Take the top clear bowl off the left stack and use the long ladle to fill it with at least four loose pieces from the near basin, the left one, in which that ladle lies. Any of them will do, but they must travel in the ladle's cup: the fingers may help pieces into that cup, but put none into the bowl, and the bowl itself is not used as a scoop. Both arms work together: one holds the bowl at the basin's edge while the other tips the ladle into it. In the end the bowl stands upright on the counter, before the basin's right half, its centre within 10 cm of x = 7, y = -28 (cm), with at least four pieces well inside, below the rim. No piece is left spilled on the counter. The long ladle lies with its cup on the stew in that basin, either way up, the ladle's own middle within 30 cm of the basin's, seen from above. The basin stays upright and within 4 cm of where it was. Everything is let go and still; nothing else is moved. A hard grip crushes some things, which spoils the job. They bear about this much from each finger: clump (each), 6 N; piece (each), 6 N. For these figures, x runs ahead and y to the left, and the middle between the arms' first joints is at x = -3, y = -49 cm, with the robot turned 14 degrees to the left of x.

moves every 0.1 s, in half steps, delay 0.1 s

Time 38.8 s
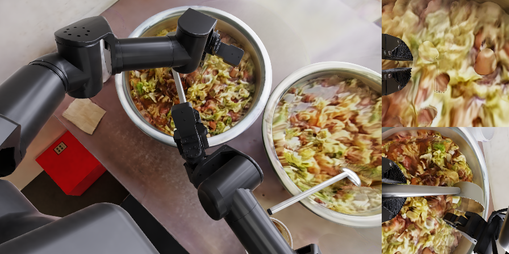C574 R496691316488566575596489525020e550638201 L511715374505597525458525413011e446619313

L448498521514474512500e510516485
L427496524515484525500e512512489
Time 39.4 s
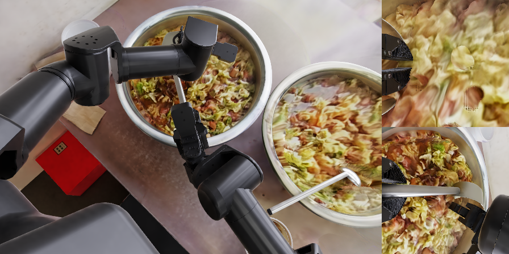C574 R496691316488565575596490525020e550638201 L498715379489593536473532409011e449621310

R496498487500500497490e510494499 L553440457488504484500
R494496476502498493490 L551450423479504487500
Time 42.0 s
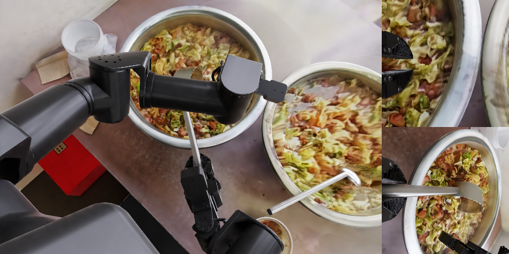C574 R506690279491565575596484525020e564632169 L534706332504599516470516406017e461626301

R537502469498500510490 L473554509501496507500
R528504477498500510490 L449540512496494507500
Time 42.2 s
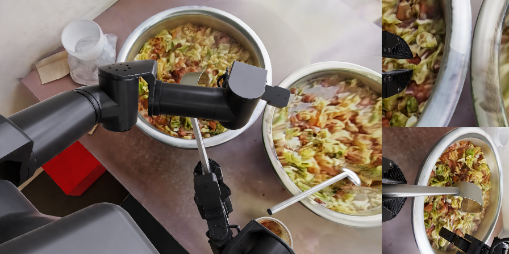C574 R511690276490565575596486525020e567629163 L535711332503598517470517406017e463627298

R510502488498500507490 L441520522496494507500
R500502494 L445508521496494507500
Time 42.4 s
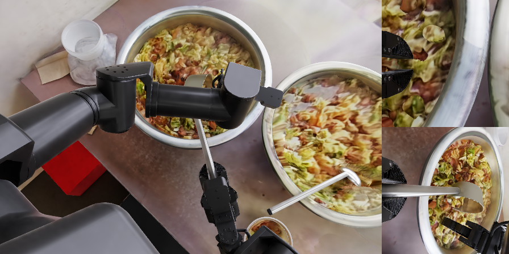C574 R514690274488565575596489525020e568627160 L529715333500599516471515405017e462628298

R494502497 L441494519504494519500
R494502497 L427490524512494533500
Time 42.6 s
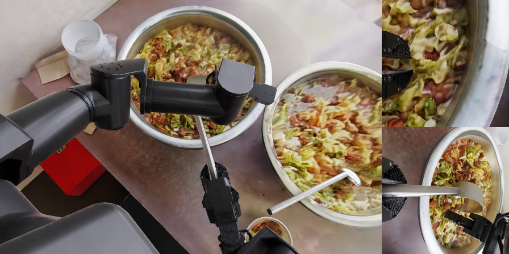C574 R514690274488565575596490525020e568627160 L525715334496599514472513405017e460628300

R496502498505496485490 L450484525512496524500
R492502500508492471490 L482478516507500507500
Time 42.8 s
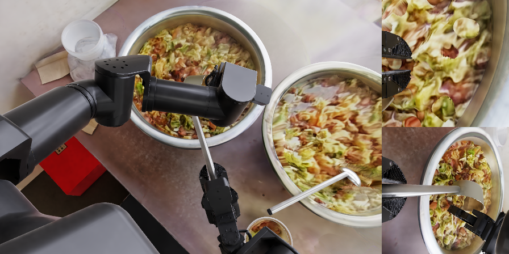C574 R514690274489565575596488525020e568627160 L518714336485597517473513405017e461626301

R482502501510484458490 L500466506503502497500
R480500502512480448490 L497458506502500496500
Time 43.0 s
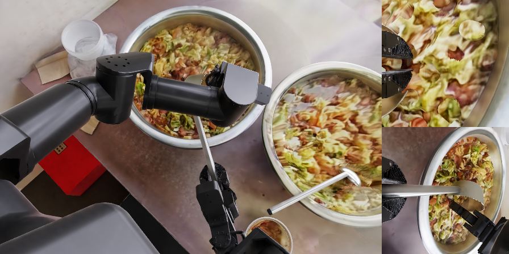C574 R515691274494564577594478526020e568628161 L517712337484597519472514405017e462625301

R484498504515478445490 L507426499504502477500e435500530
R487496507515474445490e493512539 L513398493504506461500e401508532
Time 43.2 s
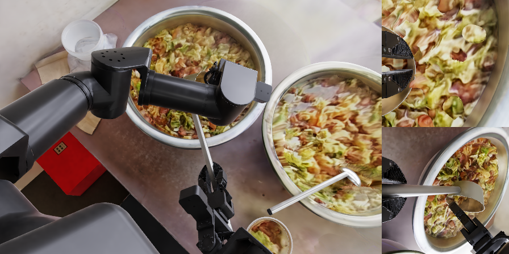C574 R514691275503560580583454531020e567630166 L517706337488597520473516405017e457624305

R494494511516472447490e503504541 L512382483503506448500
R492490512517472448490 L513370482505504441500
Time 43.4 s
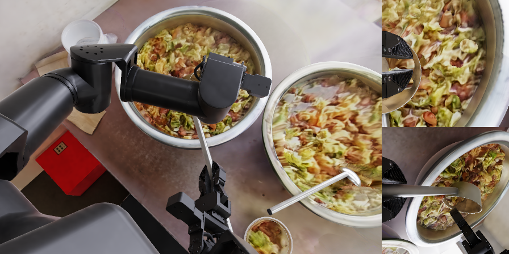C574 R515691276508554584569437535020e567631170 L518695336503598522473522406017e447625308

R497488514514476457490 L452366531505482444500
R498484515511480465490 L388368579500460448500
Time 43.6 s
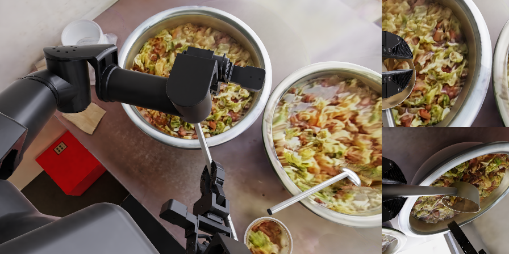C574 R515690277509549587553424537020e568630174 L519682335523594524479529407017e434627308

R497486511508488482490 L408424566500468470500
R493490507503494494490 L465474524500488492500
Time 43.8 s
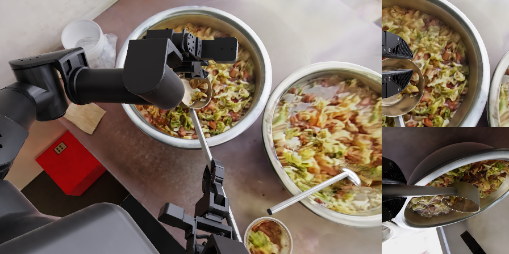C574 R516689278510545589543418537020e569629177 L508670343534590528496531405017e422630305

R490492504
R491490505
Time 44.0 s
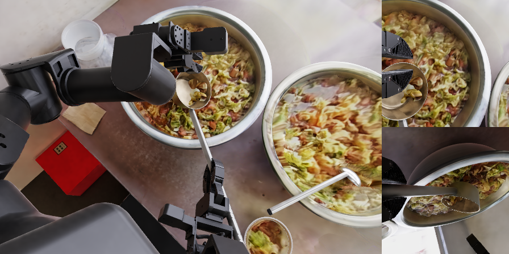C574 R516690278509545589541417538020e569629178 L506669344535589528499530405017e419630303

R490490504
R490490504
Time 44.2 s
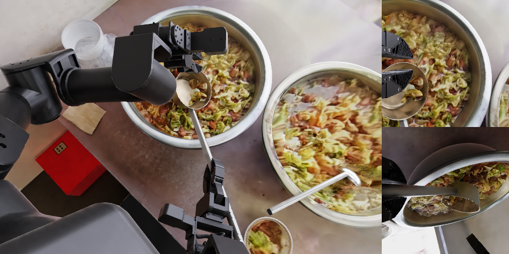C574 R516689278509545589541417538020e569629178 L505669344535589528499530405017e419630303

R493492504
R496496504
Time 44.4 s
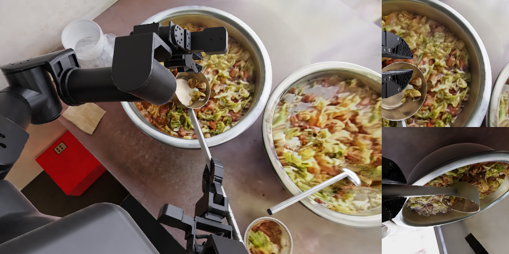C574 R515689278509545589541417538020e569629178 L506669345535589528500530405017e419630304

hold
hold
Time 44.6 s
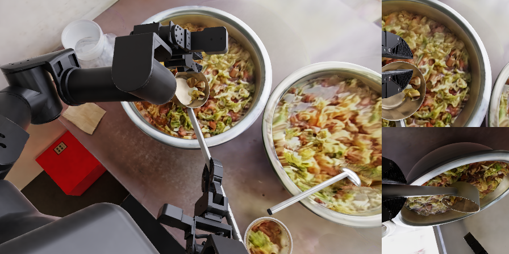C574 R515688278508544589541417538020e569629178 L506669345535589528499531405017e419630304

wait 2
R501500499 L484498509499494496500
L468496519500486492500
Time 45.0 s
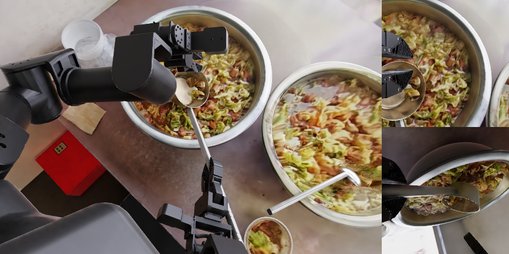C574 R515688278508544589541417537020e569629179 L505669345535589529500531405017e419631303

R504498499 L438496533500476489505
R507496496501498501490 L421496541498470486505
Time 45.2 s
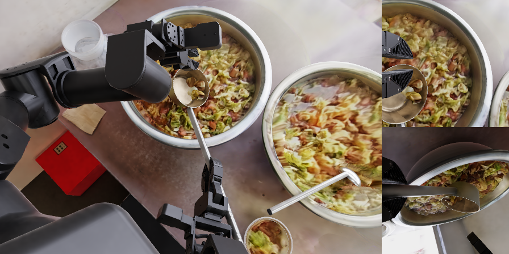C574 R515688278508544589541417537020e569629179 L503668347536588530504531405017e417632302

R514490492503494500490 L396498550498464483507e456546415
R520488489501490499490 L383500554499460482505e464552397
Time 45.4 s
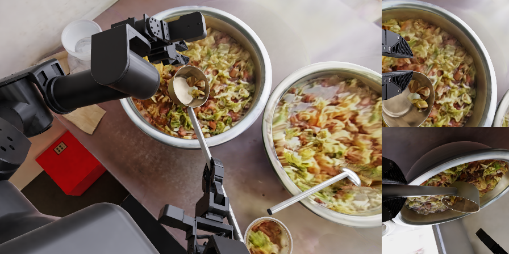C574 R516688278507543590541417537020e570627178 L494667352538586535518530406021e412635295

R530484486501488499490 L364512553498458480507
R536478486503486500490 L356510557498458480506
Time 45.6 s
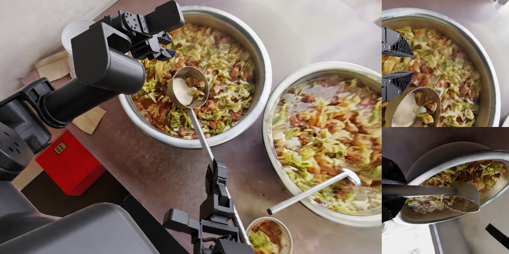C574 R518686277504543590539416538020e574623176 L482667357539583540532528410024e409640285

R543474485503484500490 L348514554498458480508
R546474485503484500490 L348516554499458482506e504526419
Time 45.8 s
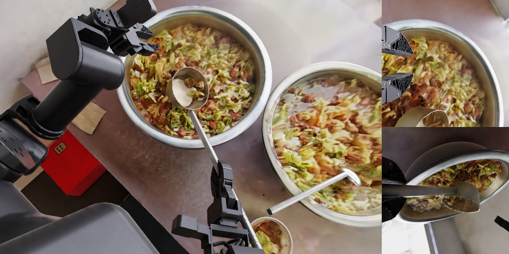C574 R521684276498541591538416539020e578617172 L469668363539581544546524415028e407644276

R547472483504484499490 L345522551499456482507e512520434
R546472485503482497490 L345526551499458482505
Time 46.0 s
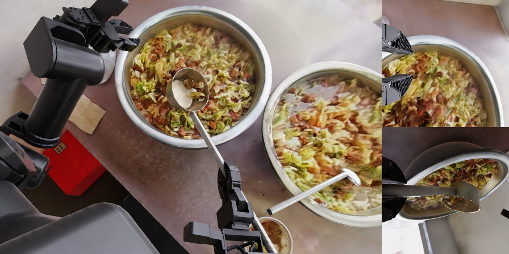C574 R523682274494540591536416540020e581612169 L458669367538579548556522420032e407646269

R544472486501482499490 L345530548499458482507
R541468489500482500490 L345536548499458482505
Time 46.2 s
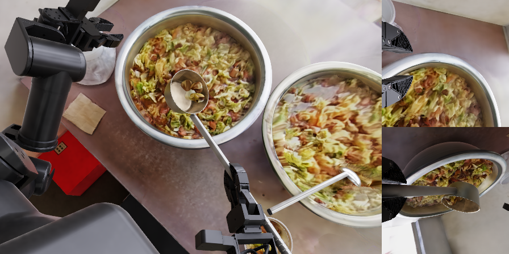C574 R528678273485539591533415541020e584603163 L440673373536576554570516431036e409647264

R532458490500482503490 L353540547498458480506e504502502
R526452490498482504490e498456445 L355542547499456479500e498498515
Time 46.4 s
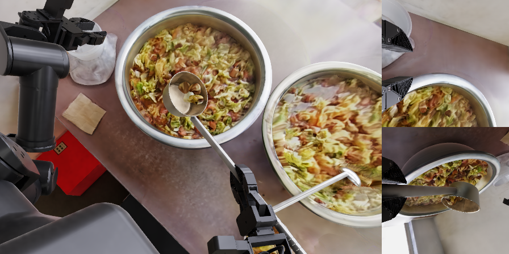C574 R530674271478538590530415544020e585598159 L426677378533574559580510441039e411648263

R514444492497480506490e493462449 L361546544499458482500
R510440493496480507490 L368550543499458482500
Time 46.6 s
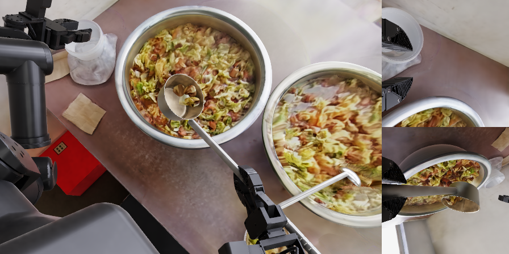C574 R531669270470539587528416547020e585593154 L413682382529572563589504454042e411648265

R503434497496480507490 L385556541499458479500
R501434499496478507490 L395558540499458479500
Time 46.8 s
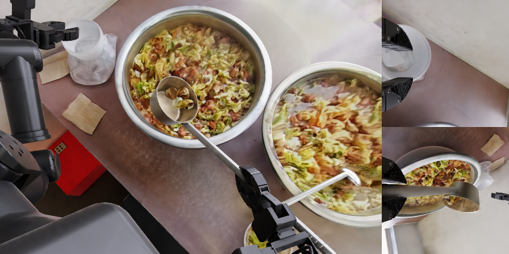C574 R531664269462540584527418551020e585590150 L400687387525570567594498467042e413648268

R497436500496478507490 L415558535501462480500
R497440503496480507490 L429552533501466483500e500488541
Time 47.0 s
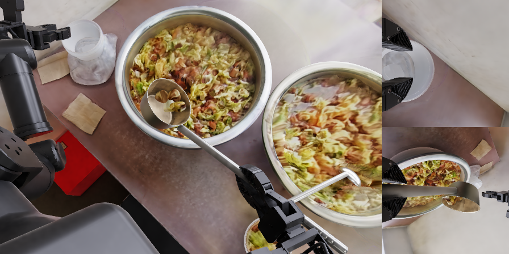C574 R529657268454540579524420555020e585587149 L391693390520569570598492481042e415647273

R497448503496484507490 L451544524499474484500e496488531
R496454504496486507490 L460532516499480490500
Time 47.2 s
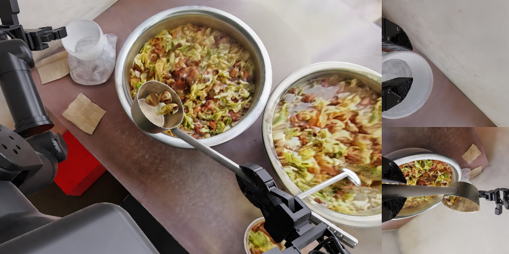C574 R528652268447540575521421558020e585585149 L385699393516567572599486491042e415646276

R496466504497490506490 L480516508500490494500
R496472504497492506490 L493502504
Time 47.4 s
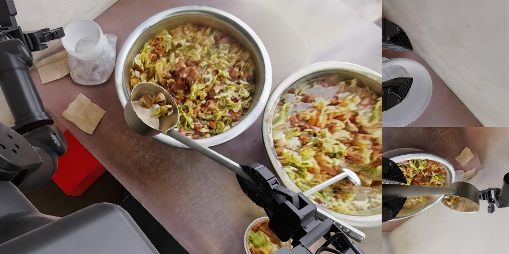C574 R528648268443541571520422560020e585584150 L382702395514567573598483497042e415645279

R499484501497496503490 L494496503
R501492504 L496496501
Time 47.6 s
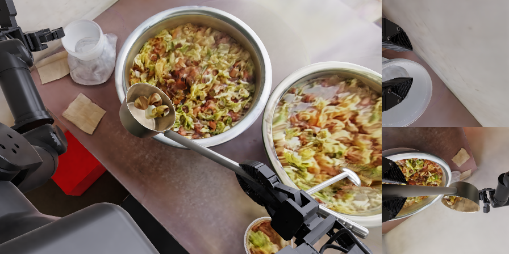C574 R527646268441541569518423561020e586584150 L382702395514567573598483497042e415645279

L496496501
L496496501
